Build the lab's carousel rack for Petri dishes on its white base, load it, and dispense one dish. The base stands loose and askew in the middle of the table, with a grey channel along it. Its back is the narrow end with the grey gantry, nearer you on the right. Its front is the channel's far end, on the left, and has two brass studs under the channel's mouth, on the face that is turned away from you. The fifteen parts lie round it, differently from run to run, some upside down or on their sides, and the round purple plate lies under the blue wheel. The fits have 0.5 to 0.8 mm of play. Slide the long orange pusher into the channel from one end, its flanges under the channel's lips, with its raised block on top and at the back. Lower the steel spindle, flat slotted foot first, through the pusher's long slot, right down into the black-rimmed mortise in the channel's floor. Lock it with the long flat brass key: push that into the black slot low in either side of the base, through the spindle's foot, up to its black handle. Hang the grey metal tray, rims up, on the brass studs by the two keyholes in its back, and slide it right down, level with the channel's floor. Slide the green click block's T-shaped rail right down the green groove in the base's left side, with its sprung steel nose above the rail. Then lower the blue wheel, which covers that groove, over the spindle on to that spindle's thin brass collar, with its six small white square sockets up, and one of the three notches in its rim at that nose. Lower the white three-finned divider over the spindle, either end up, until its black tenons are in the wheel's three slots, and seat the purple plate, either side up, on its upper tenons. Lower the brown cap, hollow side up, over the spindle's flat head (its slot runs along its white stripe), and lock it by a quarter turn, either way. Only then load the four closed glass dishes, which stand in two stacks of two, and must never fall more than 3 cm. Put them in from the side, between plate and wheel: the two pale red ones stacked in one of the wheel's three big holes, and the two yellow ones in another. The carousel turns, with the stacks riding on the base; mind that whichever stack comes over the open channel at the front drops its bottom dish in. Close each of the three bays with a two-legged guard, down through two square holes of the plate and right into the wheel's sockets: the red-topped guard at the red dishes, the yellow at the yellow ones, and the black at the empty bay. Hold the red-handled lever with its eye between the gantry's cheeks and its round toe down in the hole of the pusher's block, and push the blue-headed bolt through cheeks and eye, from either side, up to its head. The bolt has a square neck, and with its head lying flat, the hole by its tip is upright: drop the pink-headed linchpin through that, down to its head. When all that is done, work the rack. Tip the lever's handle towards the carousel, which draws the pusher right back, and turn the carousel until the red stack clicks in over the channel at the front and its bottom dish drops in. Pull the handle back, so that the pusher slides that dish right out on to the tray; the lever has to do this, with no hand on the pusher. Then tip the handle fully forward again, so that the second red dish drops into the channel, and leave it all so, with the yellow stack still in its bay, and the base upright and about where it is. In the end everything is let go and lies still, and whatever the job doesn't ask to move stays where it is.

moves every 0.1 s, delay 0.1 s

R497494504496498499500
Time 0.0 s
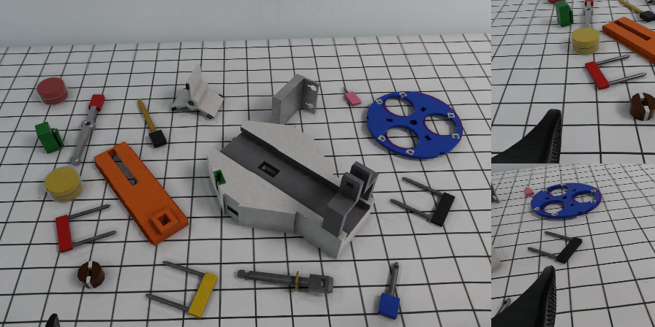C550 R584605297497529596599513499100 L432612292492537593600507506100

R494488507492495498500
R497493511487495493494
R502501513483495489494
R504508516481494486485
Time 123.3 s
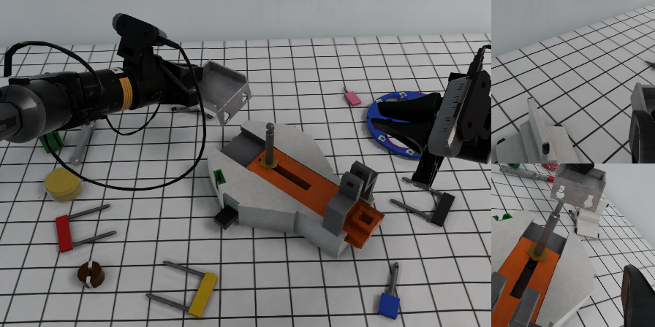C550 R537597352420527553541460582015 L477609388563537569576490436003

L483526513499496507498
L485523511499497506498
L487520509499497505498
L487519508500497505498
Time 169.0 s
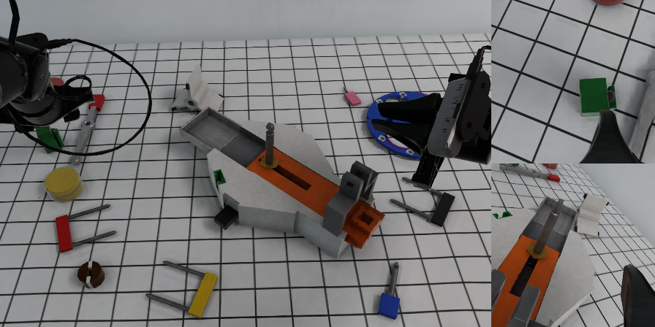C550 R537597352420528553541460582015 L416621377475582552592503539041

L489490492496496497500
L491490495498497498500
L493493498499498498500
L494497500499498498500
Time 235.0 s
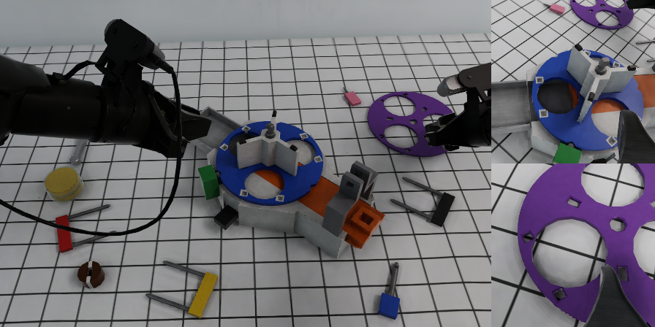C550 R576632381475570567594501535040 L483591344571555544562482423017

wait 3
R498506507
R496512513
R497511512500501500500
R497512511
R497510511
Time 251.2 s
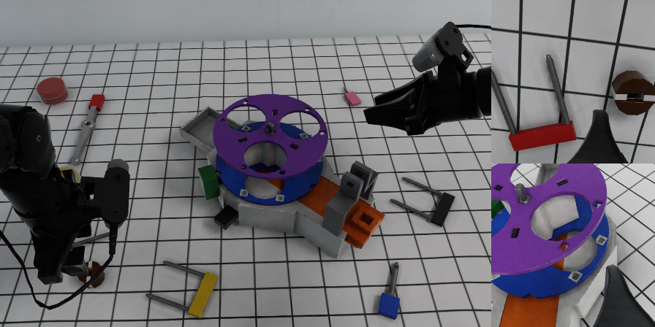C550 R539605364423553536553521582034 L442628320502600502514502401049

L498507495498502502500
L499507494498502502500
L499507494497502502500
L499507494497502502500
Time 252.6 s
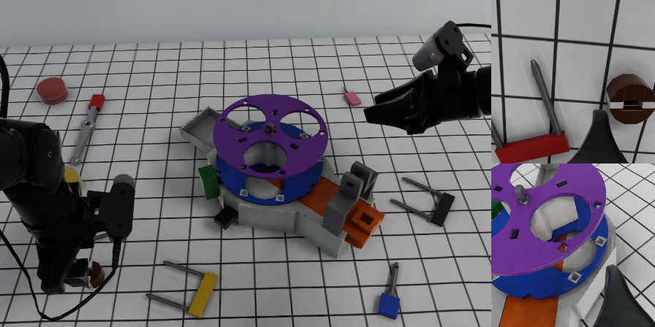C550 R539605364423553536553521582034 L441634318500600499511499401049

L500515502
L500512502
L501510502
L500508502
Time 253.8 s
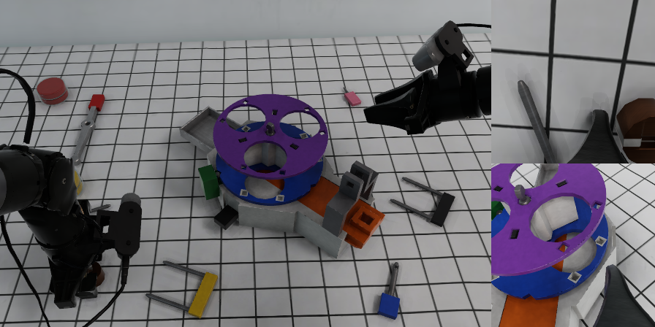C550 R539605364423553536553521582034 L441642318500600500511500401049

hold
hold
L500501500500499499460
L500500500500499499460
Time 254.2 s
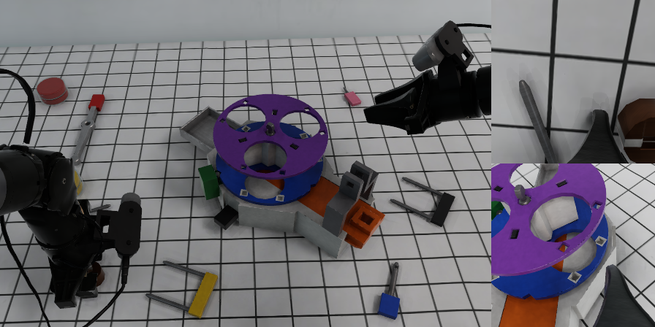C550 R539605364423553536553521582034 L441642318500600500511500401042

L500500500500499500464
L500500499500500500469
L500500499499500500469
L500500499499500500469
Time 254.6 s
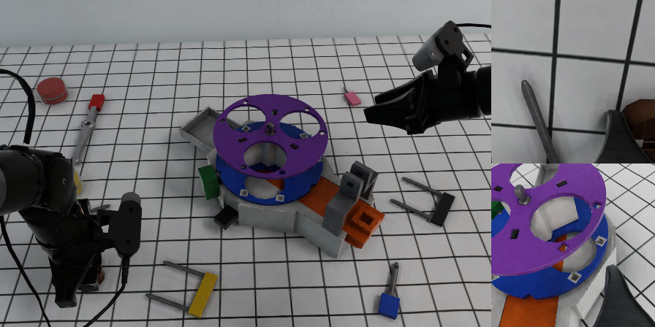C550 R539605364423553536553521582034 L441642318500600500511500401032

L500500499
L500500500
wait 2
R500497498497503503500 L501490501
R499494496494506505500 L501479501500499499490
R498494496490509508500 L513470502499496494490
R497493495488512509500 L524463505499493489490
R498494496490510508500 L524470505499494489490
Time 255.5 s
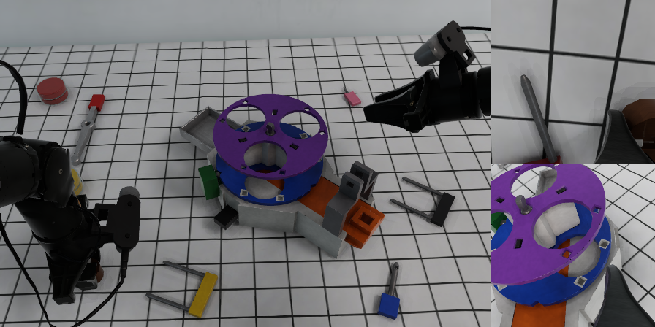C550 R539604364423551537557531576034 L444636318504600498515497401032

R498495498490511508500 L530473505498494487490
R498497499490512508500 L536475505498493485490
R499497499491511507500 L533477505498494486490
R499497499491511508500 L537477506498494485490
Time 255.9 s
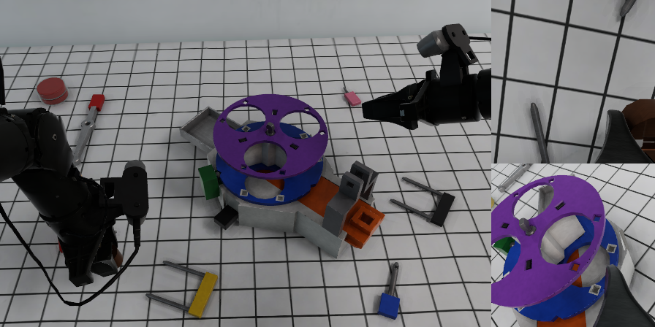C550 R538603363423549541563545564034 L453630320519598496523491403032

R499497499490511508500 L539476506498494484490
R499497499491510507500 L536478506498495485490
R499497499490511508505 L538477505498495484490
R499496499490512508505 L540475505498495483490
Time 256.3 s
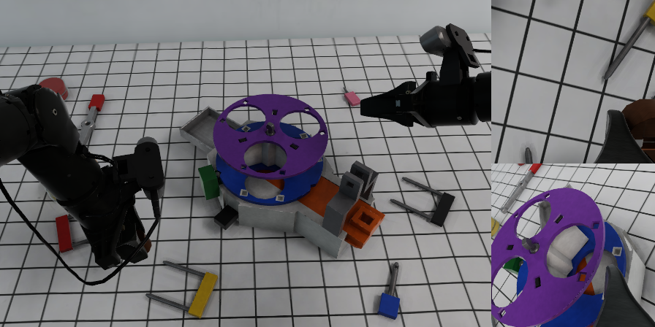C550 R538603363424548544565556551036 L463624322534594495528485405032

R499497499490511508500 L538476505498496485490
R500495498490511508500 L539473506498496484490
R500494497490511509500 L540472506497495483490
R500494497491510509500 L537473505498495484490
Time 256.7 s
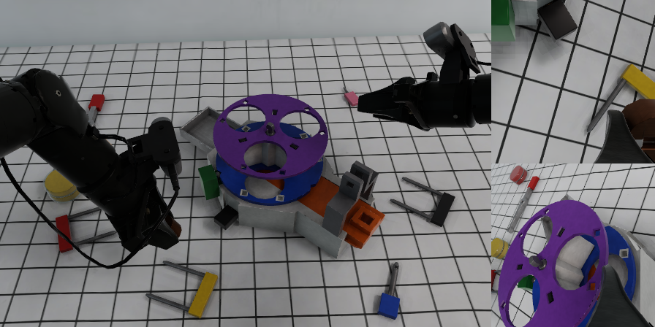C550 R537602363425546548565568536039 L474618324549587496529479407032

R499492496491510509505 L539471505498495483490
R499490494490510510505 L540469505497495483490
R499490494490509509500 L538470505497496484490
R500488493490509510500 L539469504497495483490
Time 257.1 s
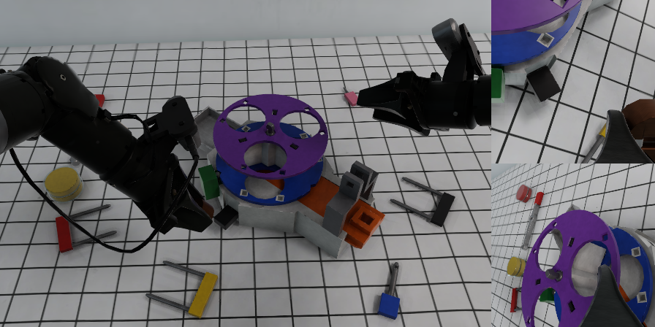C550 R537599362426544551560577521043 L486611326563577497531471409032

R500487491490509511500 L540468505498495483490
R500487491491508511500 L538469505498495483490
R500485489491508511500 L539468505498495483490
R500483487490508512500 L540467506498494482490
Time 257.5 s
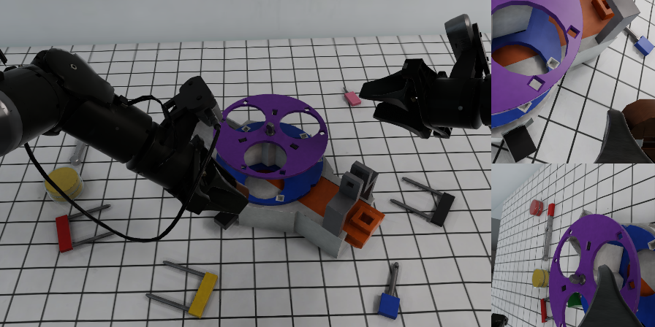C550 R537596360426541553552585507043 L497604327576565498530463412032

R500483487490507511500 L538468506498494484490
R500482485490506512506 L538467507498494483490
R500481482489505513506 L539466507498493483490
R501482482490505513500 L536468507498494484490
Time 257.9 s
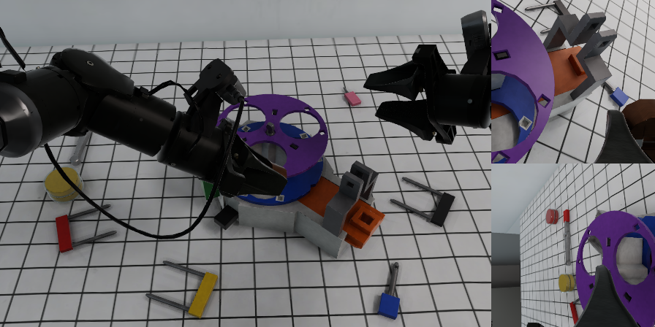C550 R536591357426538555541591493048 L508596328586552501528455416032

R502481479489505513500 L536466507497493483490
R503480477488505514500 L536463507496493482490
R503482479489504512500 L531466506497494484490
R504482475488503513500 L529465505497495484490
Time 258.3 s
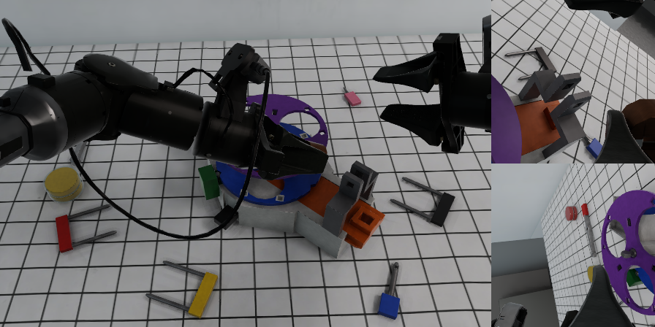C550 R537584351424535555527594479048 L519589330593537505526446420032

R505481470486503515500 L528463504497495484490
R505481463483503516500 L524464503497496485490
R504481459482503517500 L519466502498497487490
R502485459482502515500 L511474502499498491490
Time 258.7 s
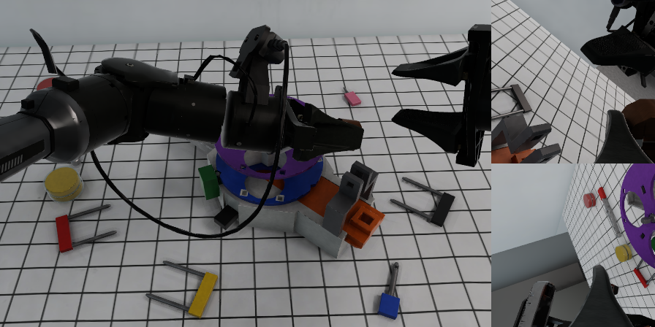C550 R539577342422530554509592462048 L526581331597524508522439424032

R500489463483501513500 L506482501500499495490
R500493469486500510500 L503487501501499497490
R499497474488500508500 L503489500
R498499477490500506500 L503489500
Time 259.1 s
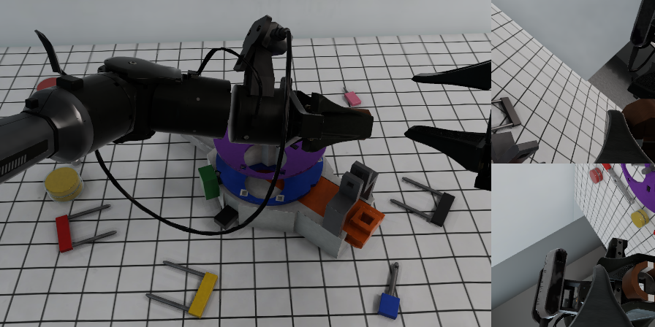C550 R539573333419528551496585448048 L527579332597521509521438425032

R497500480491500505500 L503489500
R498501483492499504500 L502490500
R499502487494499502500 L501492500
R496503490496499501500 L500495500
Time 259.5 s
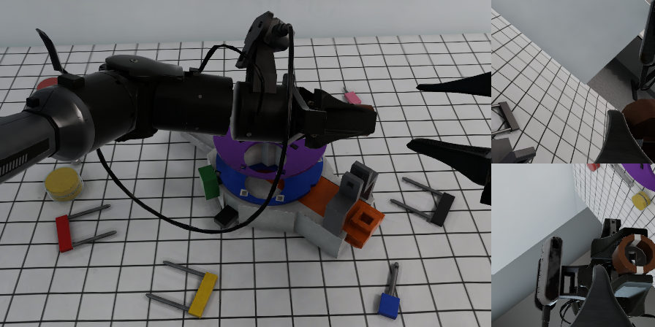C550 R538573329418528550491580441048 L528578332598520510520438424032

R494504492496499501500 L500496499
R492504493496499501500 L500498499
R492504494496500501500
R495504496
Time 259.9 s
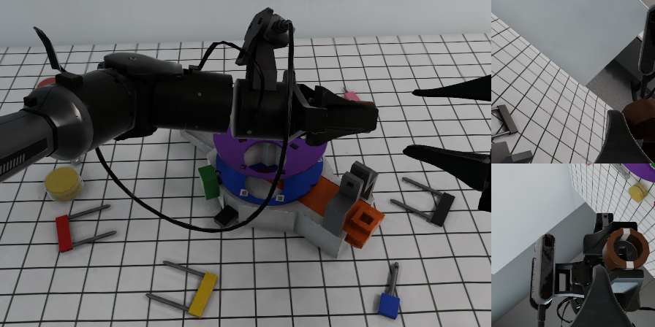C550 R536573327417528548491578437048 L528577332598519510520438424032

R498503498
R500502498
R501501498
R501501498
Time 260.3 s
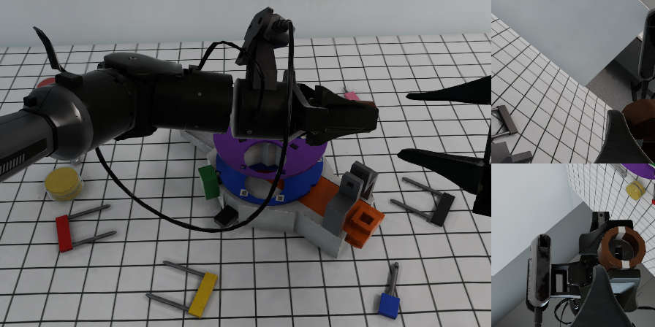C550 R535573327417529548491577437048 L528577332598519510520438424032

R501501498
hold
hold
hold
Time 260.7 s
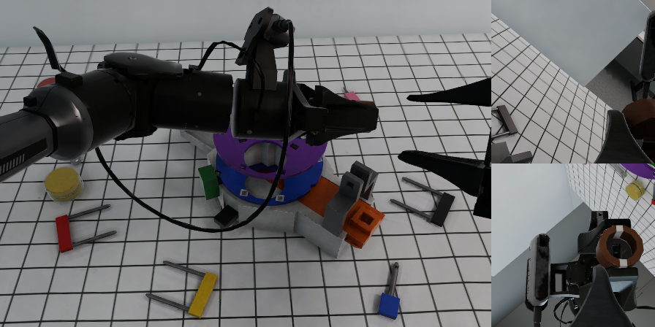C550 R536574326417529548490577437048 L528577332598519510520438424032

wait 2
R493502505
R486504510
R487504510
R487505512
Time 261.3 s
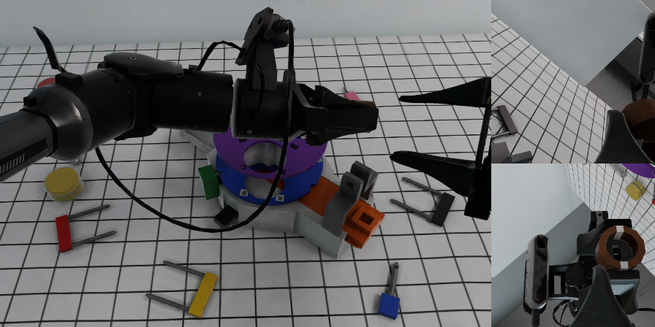C550 R533575327417529548490576436048 L528577332598519510520438424032

R488504512
R488503511502499499500
R489502510
R490502509
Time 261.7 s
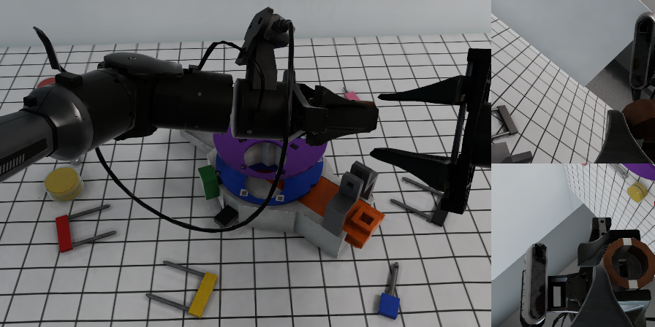C550 R529576330417530548490576436048 L528577332598519510520439424032

R491502508
R492502508
R492502507
R492502507
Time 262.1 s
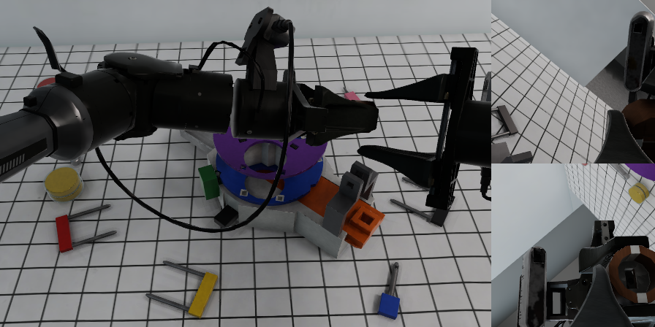C550 R526577331417530548490576436048 L528577332598519510520439424032

R494502506
R496501505
R498500504
R498500504
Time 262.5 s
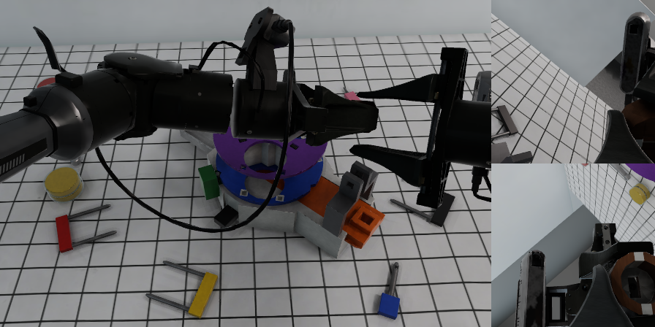C550 R525577332418530548490577436048 L528577332598519510520439424032

R499500503
R499500503
R499500502
R499500502500499500460
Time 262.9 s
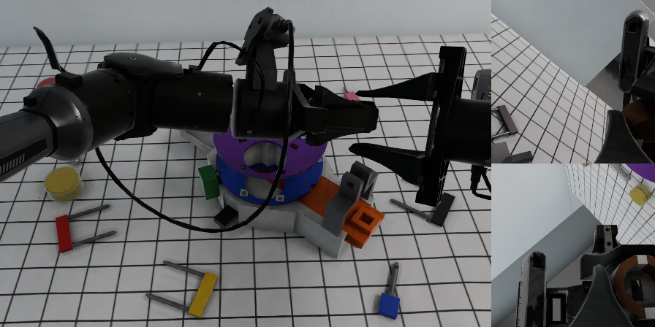C550 R525577332417530548491577437048 L528577332598519510520439424032

R499499501500499500460
R499499500500499500466
R500500499500500500469
R500500499500500501469
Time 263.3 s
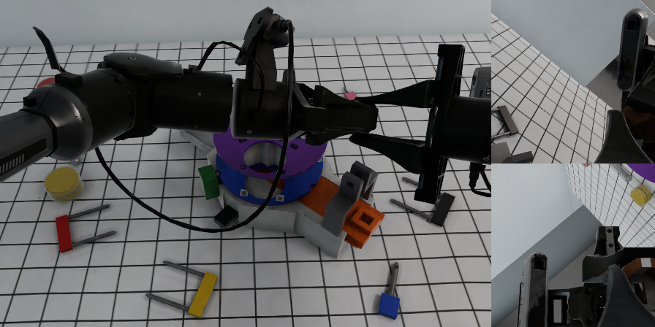C550 R525577333417530548491577437032 L528577332598519510520439424032

R500500499500500500469
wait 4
L500500500500501500514
L500500500500501500512
L500500500500500500511
hold
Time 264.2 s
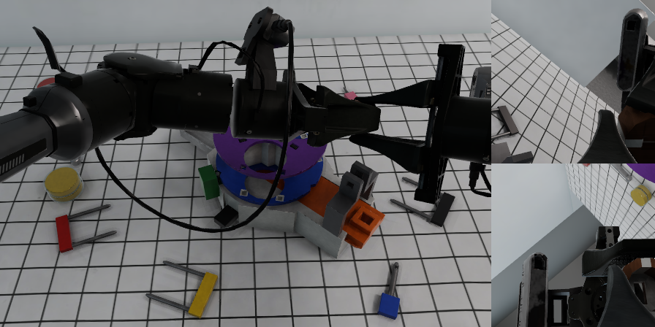C550 R525577333417530548491577437032 L528577332598519510520439424042

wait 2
R498503501502498497490 L489498499
R496506502505496493490 L477496498
R494509505509492488490 L469490495500502502500
R493512509512491485490 L466486495501503504500
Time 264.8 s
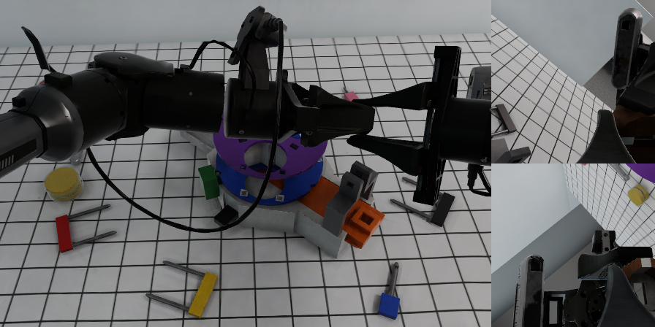C550 R524578333417531546497580440032 L523575331598519509519439423043

R493512512515490483490 L472493501505502510500
R494515514516490482490 L477499507509500514500
R494512514515490484490 L473507515511496516500
R495511513514491485490 L465513521511493515500
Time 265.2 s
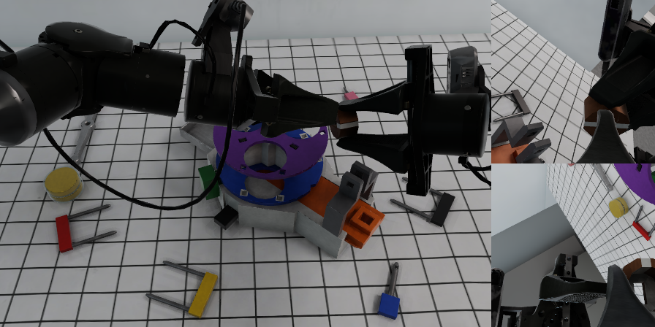C550 R521582335417538541517587454032 L515574331595530508524446419043

R496509511512492488490 L464513523510491513500
R496509511512493488490 L460512523509490511500
R496509512512492488490 L458512521509489511500
R497508512512493488490 L458512518509490511500
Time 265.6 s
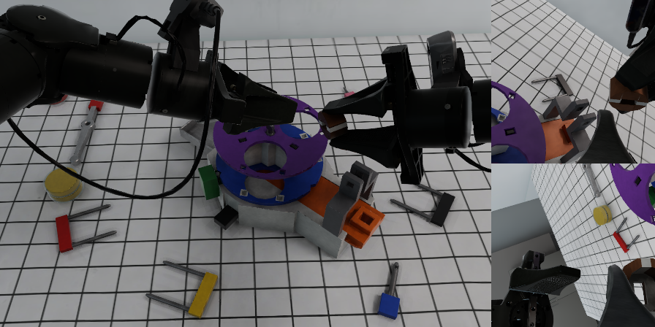C550 R519584338418542538531589467032 L503577336589540519537457418043

R497508512512493488490 L456512517509489511500
R497509512512492488490 L454511516509489512500
R497509512512493489490 L456510515509489511500
R496510513513491487490 L455509513508489511500
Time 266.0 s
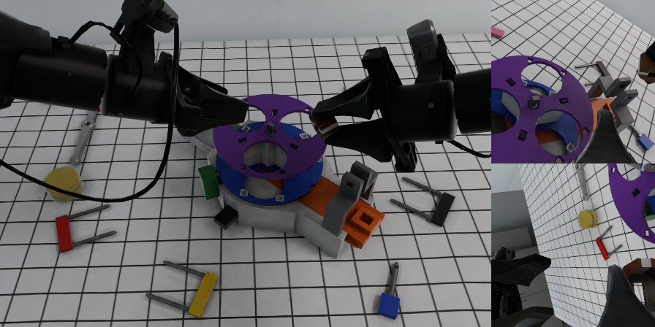C550 R517586340419546536542589481032 L490580340582548532549469419043

R495511514515490485490 L454509511508490512500
R494512516517489484490 L459508509507491511500
R495512516517489483490 L465506508506492510500
R495512516518489483490 L478505506504495506500
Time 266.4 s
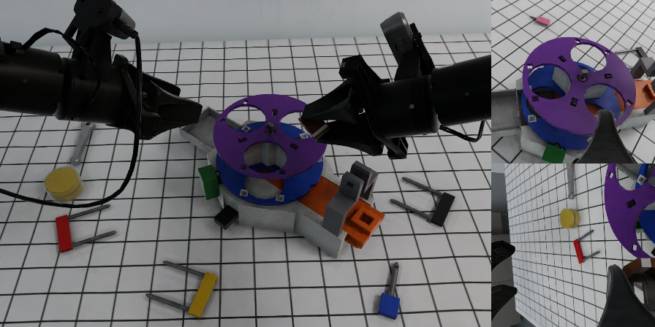C550 R514590343421552533556583501032 L478581341574554541559480422043

R495511516518489483490 L487503504502497504500
R495511517518489483490 L492503504501498502500
R495510517518489483490 L494503503501498502500
R496509518518490484490 L494502503501498501500
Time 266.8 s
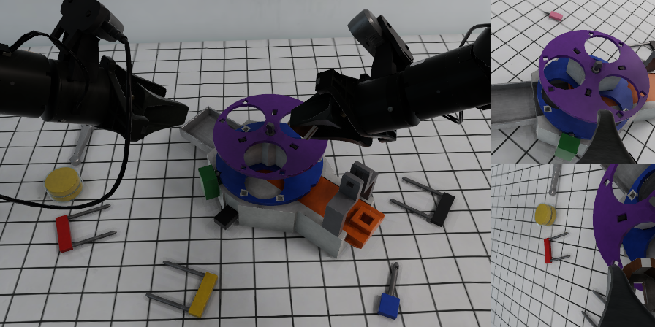C550 R512593346425558532566573521032 L476582342572555543560482422043

R496508518518490484490 L494502503
R496507518518489484490 L495502503
R495506518518489483490 L497501502
R495505519518489483490
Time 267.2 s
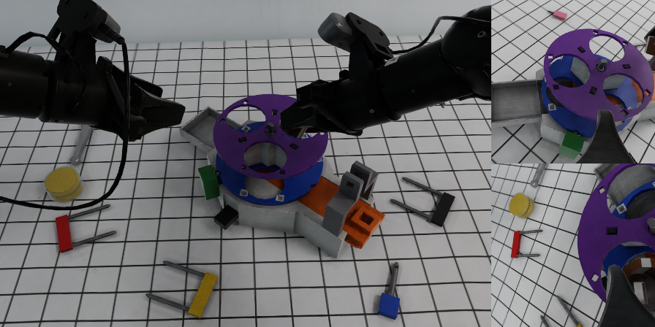C550 R509596350431565533572554544032 L475582342571555544561483423043

R495504519519490484490
R495503520519490484490
R494502520519490484490
R493502521519489485490
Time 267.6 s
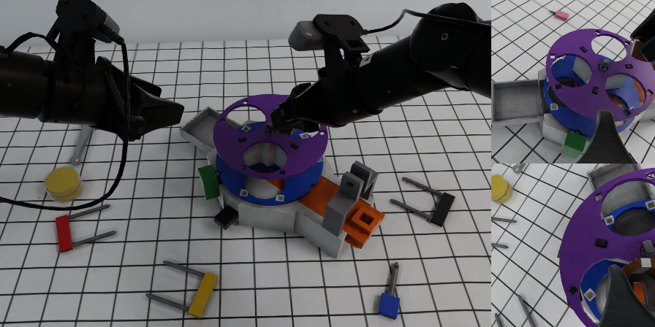C550 R507598354438569536572533561032 L475582342571555544561483423043

R493502521520489485490
R494503520518490487490
R494503517516493489490
R496502515512495492490
